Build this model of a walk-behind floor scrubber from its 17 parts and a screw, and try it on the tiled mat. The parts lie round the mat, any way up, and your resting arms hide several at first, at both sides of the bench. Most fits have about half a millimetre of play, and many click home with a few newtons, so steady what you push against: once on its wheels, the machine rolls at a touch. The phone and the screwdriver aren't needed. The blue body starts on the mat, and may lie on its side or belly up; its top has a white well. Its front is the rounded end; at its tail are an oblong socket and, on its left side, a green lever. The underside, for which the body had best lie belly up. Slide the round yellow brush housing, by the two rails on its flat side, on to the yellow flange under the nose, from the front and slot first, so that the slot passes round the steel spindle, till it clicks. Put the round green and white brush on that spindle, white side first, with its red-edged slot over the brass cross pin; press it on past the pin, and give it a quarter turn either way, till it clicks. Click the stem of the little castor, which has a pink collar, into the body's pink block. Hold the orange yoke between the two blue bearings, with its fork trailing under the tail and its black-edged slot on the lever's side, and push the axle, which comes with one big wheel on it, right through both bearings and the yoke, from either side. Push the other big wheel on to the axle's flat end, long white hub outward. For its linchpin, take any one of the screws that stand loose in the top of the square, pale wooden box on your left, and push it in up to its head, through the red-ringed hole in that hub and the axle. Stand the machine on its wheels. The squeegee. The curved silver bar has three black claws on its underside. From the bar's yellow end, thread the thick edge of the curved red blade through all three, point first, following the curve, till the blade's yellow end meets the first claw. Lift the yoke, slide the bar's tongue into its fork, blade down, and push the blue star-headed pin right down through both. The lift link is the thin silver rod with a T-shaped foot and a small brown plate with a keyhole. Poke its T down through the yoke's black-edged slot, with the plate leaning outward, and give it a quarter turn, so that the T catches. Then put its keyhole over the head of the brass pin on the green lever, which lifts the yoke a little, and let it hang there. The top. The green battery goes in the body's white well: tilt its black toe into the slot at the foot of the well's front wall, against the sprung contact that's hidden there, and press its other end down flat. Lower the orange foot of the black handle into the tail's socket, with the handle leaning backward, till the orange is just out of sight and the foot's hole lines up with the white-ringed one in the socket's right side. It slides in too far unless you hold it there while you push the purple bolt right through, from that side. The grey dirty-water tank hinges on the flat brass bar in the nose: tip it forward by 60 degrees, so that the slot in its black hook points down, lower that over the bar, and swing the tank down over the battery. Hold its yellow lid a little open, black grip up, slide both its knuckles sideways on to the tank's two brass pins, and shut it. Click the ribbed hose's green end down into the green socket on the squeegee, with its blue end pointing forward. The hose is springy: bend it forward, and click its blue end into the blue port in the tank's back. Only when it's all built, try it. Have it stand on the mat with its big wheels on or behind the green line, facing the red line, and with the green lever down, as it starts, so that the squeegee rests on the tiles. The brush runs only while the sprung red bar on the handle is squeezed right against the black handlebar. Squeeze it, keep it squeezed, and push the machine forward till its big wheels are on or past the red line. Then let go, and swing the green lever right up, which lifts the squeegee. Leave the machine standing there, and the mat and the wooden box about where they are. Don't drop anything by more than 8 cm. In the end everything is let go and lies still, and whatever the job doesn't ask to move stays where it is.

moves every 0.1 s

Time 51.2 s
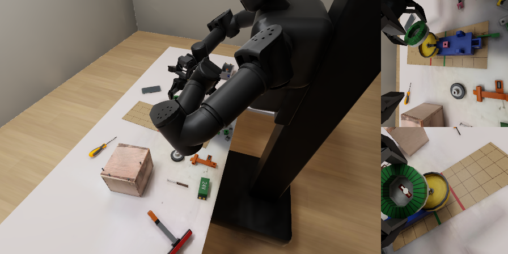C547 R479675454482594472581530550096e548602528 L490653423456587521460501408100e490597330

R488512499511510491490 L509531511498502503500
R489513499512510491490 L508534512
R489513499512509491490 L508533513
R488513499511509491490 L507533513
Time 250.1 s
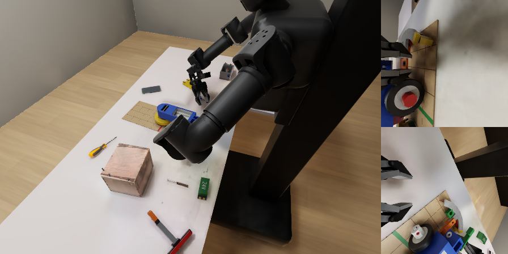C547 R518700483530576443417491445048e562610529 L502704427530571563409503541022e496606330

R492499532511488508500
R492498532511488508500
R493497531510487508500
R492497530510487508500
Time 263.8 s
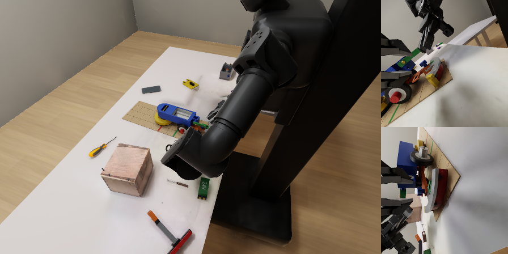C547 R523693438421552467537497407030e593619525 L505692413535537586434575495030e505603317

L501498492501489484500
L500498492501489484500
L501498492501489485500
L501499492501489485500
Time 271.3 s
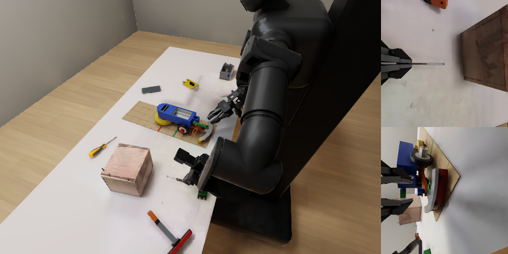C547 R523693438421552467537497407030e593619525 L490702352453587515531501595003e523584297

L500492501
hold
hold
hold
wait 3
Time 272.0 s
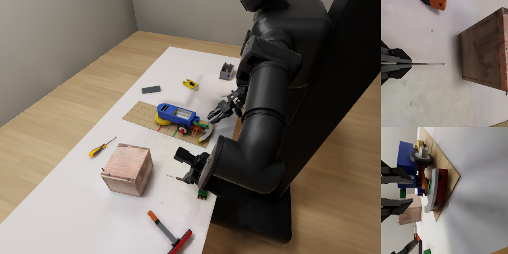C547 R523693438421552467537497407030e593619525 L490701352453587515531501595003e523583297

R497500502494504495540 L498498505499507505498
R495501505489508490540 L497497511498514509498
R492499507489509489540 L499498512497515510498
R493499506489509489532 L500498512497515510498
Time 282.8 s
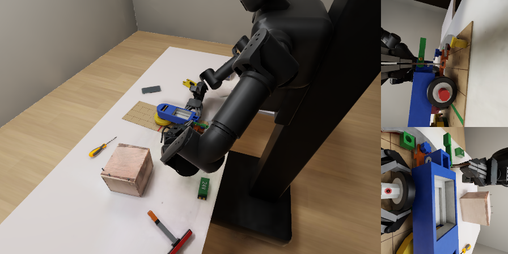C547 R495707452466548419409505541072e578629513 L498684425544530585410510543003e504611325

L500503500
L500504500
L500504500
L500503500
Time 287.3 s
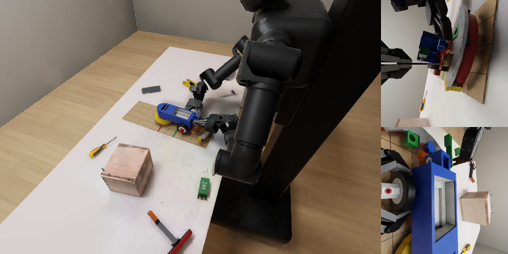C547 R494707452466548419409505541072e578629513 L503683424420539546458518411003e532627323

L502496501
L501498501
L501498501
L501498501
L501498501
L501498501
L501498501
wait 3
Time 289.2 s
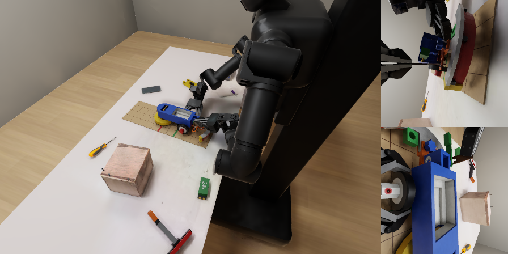C547 R495707452466548419409505541072e578629513 L504682425420539545458516411003e533627324

L501500504497500501498
L501500504496501502498
L501500504496501502498
L500500503497500502498
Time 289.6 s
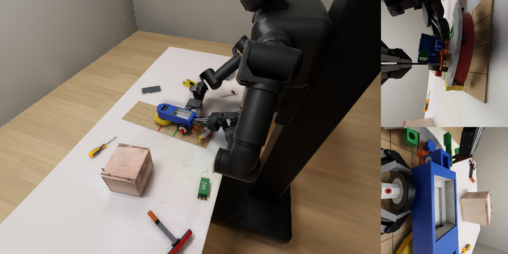C547 R495707452466548419409505541072e578629513 L504682426419540543457510410003e532628325

L500499503497500502498
L501500504496500502498
L501500504496500502498
L500500503496501502498
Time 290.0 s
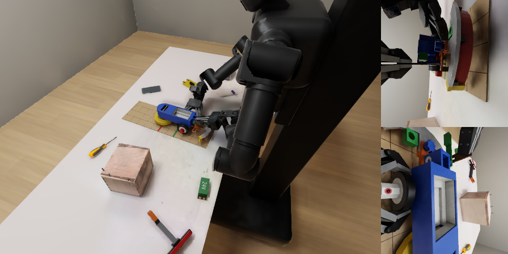C547 R495707452466548419409505541072e578629513 L505682427418540541457504410003e532629327

L500499502
L499499501
hold
hold
L500500501499499501498
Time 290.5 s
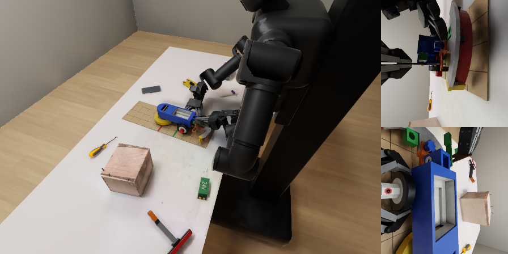C547 R495707452466548419409505541072e578629513 L505682428418540541457502410003e532630328

L500500502498499501498
L500500502497500501498
L501500502497500501498
L501501501497499501498
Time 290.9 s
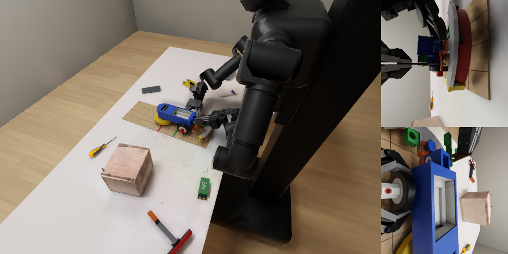C547 R495707452466548419409505541072e578629513 L505682429417540539457499410003e532630329

L501501501497499502498
hold
L500503500
L500503500
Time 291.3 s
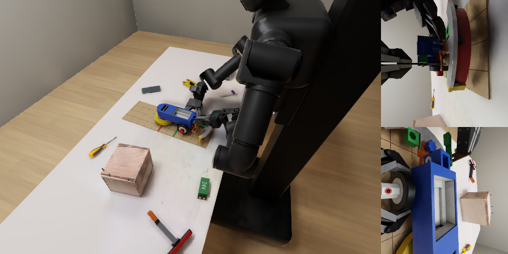C547 R495707452466548419409505541072e578629513 L505682429416539537458496409003e533631330

L500503500
L500503500500500499498
L499504500
L499505499500500498498
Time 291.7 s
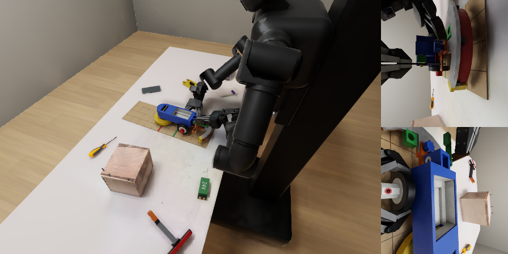C547 R495707452466548419409505541072e578629513 L505683429416540537458497409003e533631330

L499505499
L499503500
L499503500
L500502500
L500502500
L500502500
L500502500
L500502500
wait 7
L500500500
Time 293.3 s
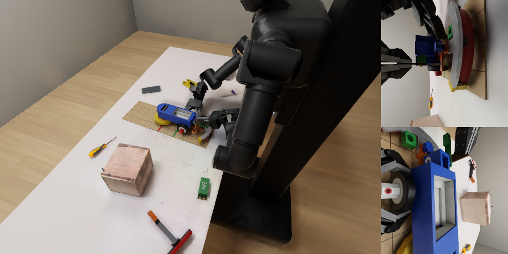C547 R495707452466548419409505541072e578629513 L505683429416540537458497409003e533631330

L500500500500501500514
L500500500500501500507
hold
L499501498
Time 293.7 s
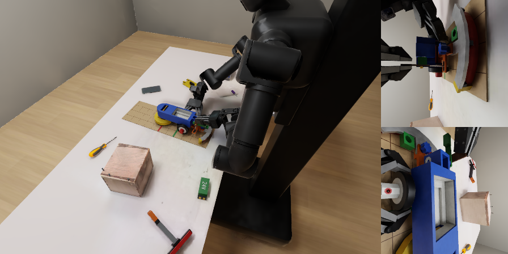C547 R495707452466548419409505541072e578629513 L505683429417540538457498410009e533631330

L499502498
L499502498
L499502498
L506498495
L512495492
L516495492
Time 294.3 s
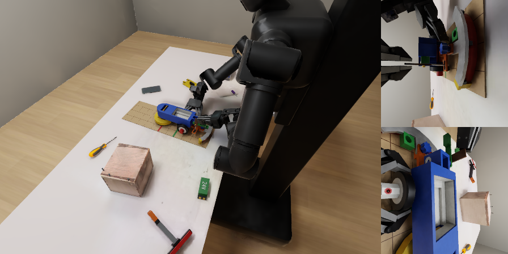C547 R495707452466548419409505541072e578629513 L508681428417540538458498410009e533631329

L515496493
L513496494
L508498495
L506499496
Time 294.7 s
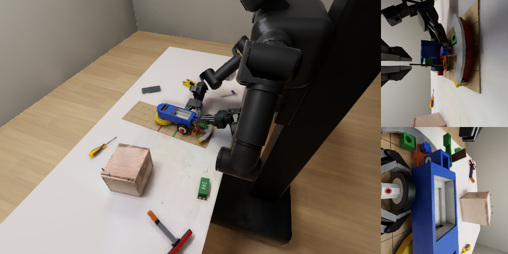C547 R495707452466548419409505541072e578629513 L512679426417540538457498410009e534630327

L506499496
L508499495
L508498495
L507498495
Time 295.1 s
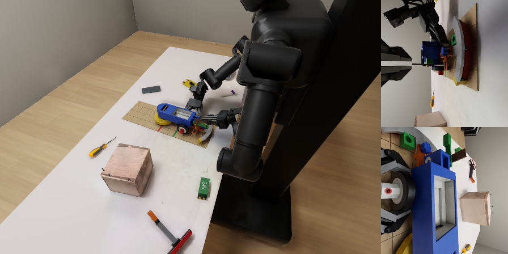C547 R495707452466548419409505541072e578629513 L514678425417540538457498410009e535630327

L506499496
L504500497
L502501498
L501501498
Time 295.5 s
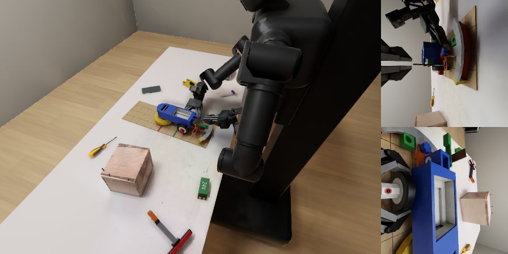C547 R495707452466548419409505541072e578629513 L515678424417540538457498410009e536630326

L501501498
L501501498
L501501498
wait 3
L500502497497507501540
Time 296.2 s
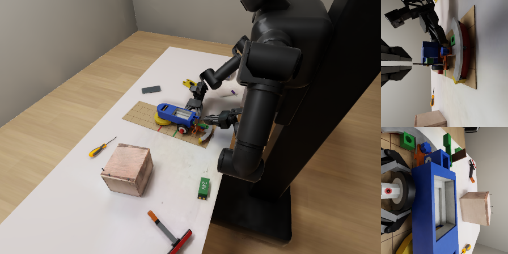C547 R495707452466548419409505541072e578629513 L516678424418541539456497410015e535629325

L500504493495514503540
L497504490494517504540
L497503491494517504526
L497503490493517504514
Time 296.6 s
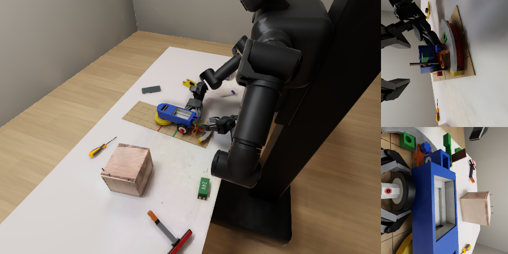C547 R495707452466548419409505541072e578629513 L516680420427541555435487425062e529621317

L498504489493517504505
L497504487492516503500
L497505486491516503500
L497505486491516503500
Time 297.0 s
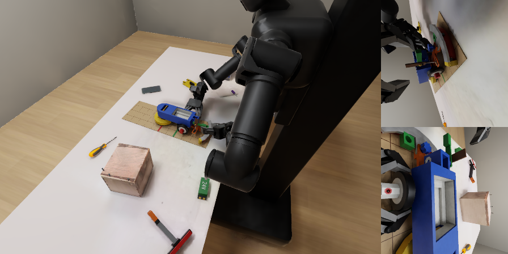C547 R495707452466548419409505541072e578629513 L516683415441546566420476446065e524611310

L497506484490515502500
L497506483489514502500
L496506482489514502500
L496506480488514500500
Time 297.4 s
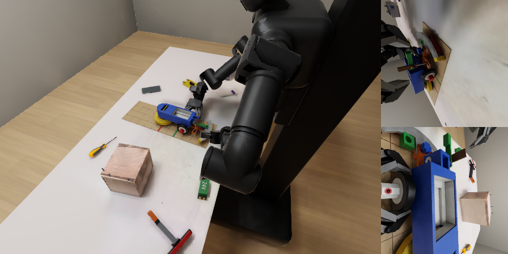C547 R495707452466548419409505541072e578629513 L516686407456557569411467470065e521602305

L495507477487513500500
L495506477487512500500
L495506476486511499500
L495506474485510499500
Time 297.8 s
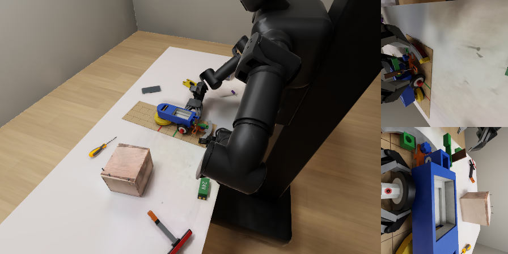C547 R495707452466548419409505541072e578629513 L515690396469572562406465494065e520593301

L494505473485509498500
L495505472485508497500
L493504471484507498500
L494504470484505497500
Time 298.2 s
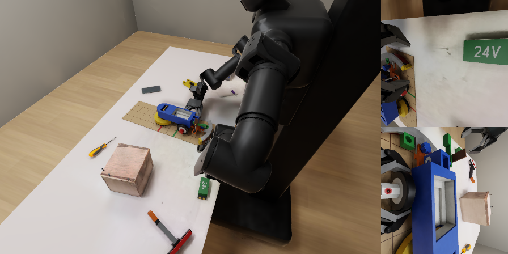C547 R495707452466548419409505541072e578629513 L515693383480587545405471513065e520587299

L494503470484504495500
L494502468484503494500
L494501469484502495500
L496500471485500495500
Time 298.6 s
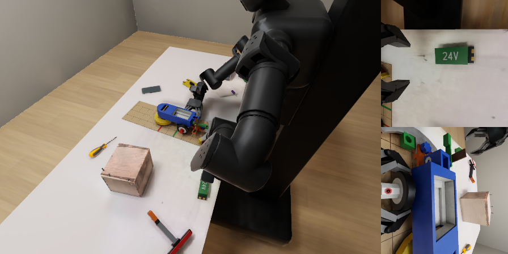C547 R495707452466548419409505541072e578629513 L514695368489597523404484522065e519585299

L497499478489499495500
L497499483492499496500
L497500491495500498500
L498500493496500498500
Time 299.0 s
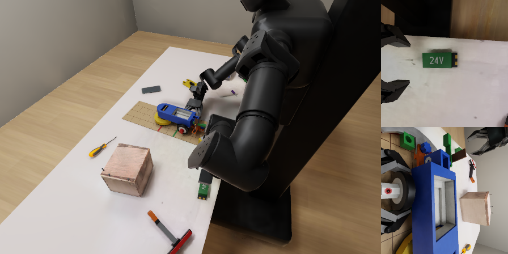C547 R495707452466548419409505541072e578629513 L514695361495599511403492523065e518585299

L499499491496499497500
L498499491496499498500
L498500492496499498500
L498500494496499498500
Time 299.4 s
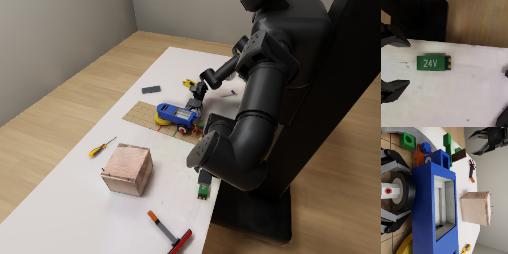C547 R495707452466548419409505541072e578629513 L514695357498600505402497522065e518585300

L498500494497500499500
L498500494497500499500
L499500493497499498500e493499503
L499500498e494499503
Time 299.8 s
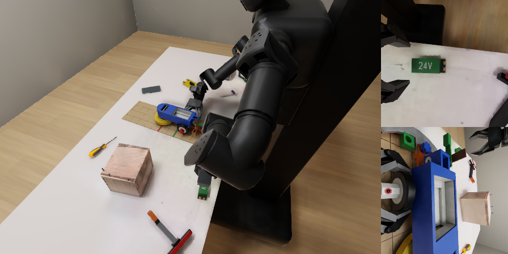C547 R495707452466548419409505541072e578629513 L514695355501600501402501521065e516585300

L496499501
L498500502
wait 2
L499514501
L499529501499501501500
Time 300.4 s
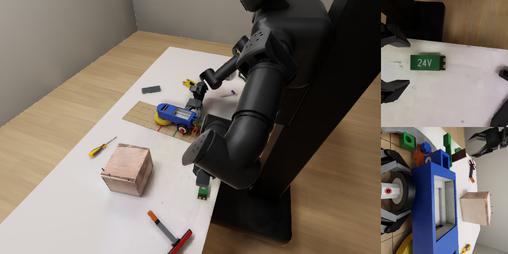C547 R495707452466548419409505541072e578629513 L512698355499600501402499522065e515587302

L502529500
L503524500
L502520499
L503518499
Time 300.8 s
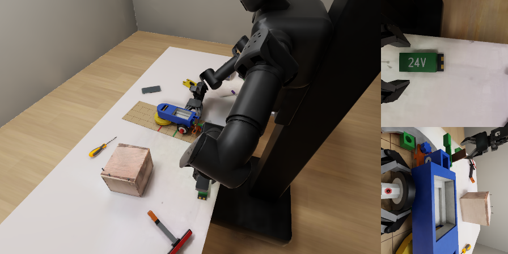C547 R495707452466548419409505541072e578629513 L512708355499600500402499522065e513593305

L502510500
L502503500
L502501501500500499460
L502501501500500499460
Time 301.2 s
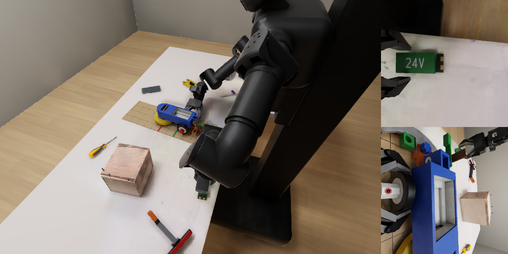C547 R495707452466548419409505541072e578629513 L513710355499600500403499522046e512594306

L501500500500500499460
L501500500500499500461
L500500500500499500461
L500500500500500500461
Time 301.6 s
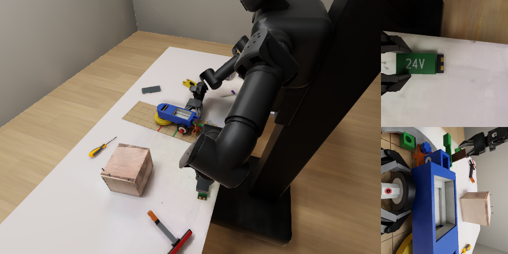C547 R495707452466548419409505541072e578629513 L513710355499600500402500522040e513594306

L500494500
L500488500
L500475500
L499464501
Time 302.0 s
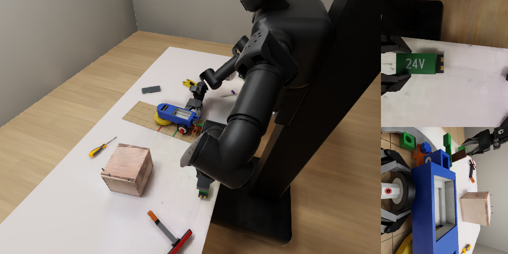C547 R495707452466548419409505541072e578629513 L514702355500600499402500522040e513591304

L498476502
L497492503
L498499501
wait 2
L497496502501492500490
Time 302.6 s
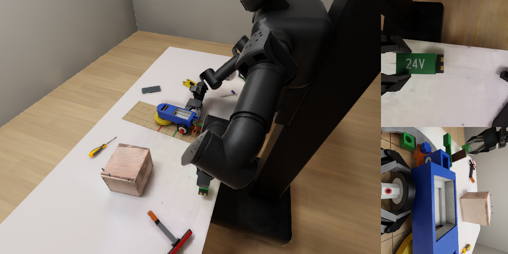C547 R495707452466548419409505541072e578629513 L514698355500600500402500519040e514588302

L495492504502484500490
L491491504502481501490
L491491504502481501490
L491491505502482501490
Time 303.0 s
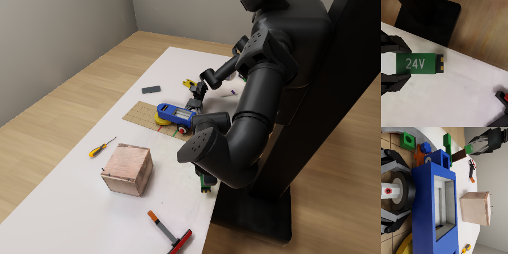C547 R495707452466548419409505541072e578629513 L512695357500600503400500492040e515586301

L492491505502482501490
L492492505503481501490
L493493505504481501490
L494493504503482501490
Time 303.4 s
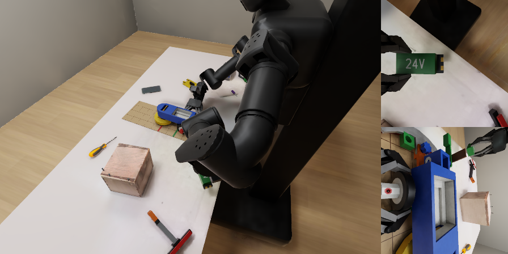C547 R495707452466548419409505541072e578629513 L509691360497600507406500465040e516583300

L495492504503482500490
L494493506504481500490
L494493505504481501490
L495493505505482500490
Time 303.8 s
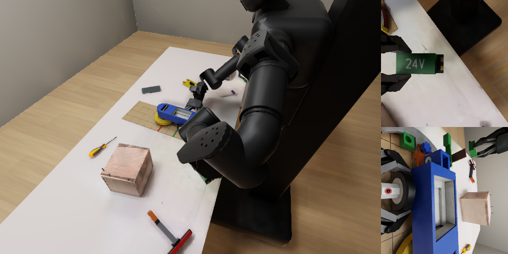C547 R495707452466548419409505541072e578629513 L507688362494599512419503441040e518579298

L496493506505482500490
L495494506505482500490
L497494506505482499490
L497494506505482498490
